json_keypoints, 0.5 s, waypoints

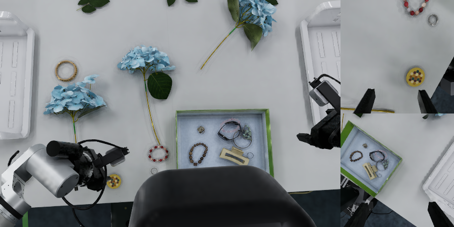R 261 -339 266, 22 24 -95, 57 -82 -7, 87. L 200 213 62, 2 -27 -96, -90 -43 11, 63. Camera 166 13 1055, 18 -1 -98, -6 -100 0
{"right": {"points": [234.7, -367.2, 379.2, 230.8, -295.3, 269.4, 292.0, -382.6, 261.9]}, "left": {"points": [197.9, 246.1, 177.7, 162.9, 195.5, 66.7, 237.2, 231.0, 58.0]}}

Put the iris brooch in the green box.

{"right": {"points": [234.9, -367.2, 379.2, 230.8, -294.9, 269.4, 292.3, -382.8, 261.9]}, "left": {"points": [166.0, 379.8, 183.9, 140.7, 340.4, 66.0, 211.1, 382.4, 65.4]}}
